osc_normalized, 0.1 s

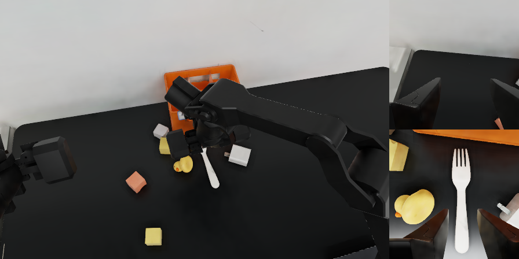R 390 -32 84, 17 1 -99, 4 -100 0, 26. L 351 301 307, 79 0 -61, 1 -100 1, 45. Camera 81 79 740, 48 -13 -87, -26 -97 0

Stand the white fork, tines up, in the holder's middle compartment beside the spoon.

[0.011, 0.003, -0.046, 0.010, -0.047, 0.010, 0.41, 0.000, 0.000, 0.000, 0.000, 0.000, 0.000, -0.05]
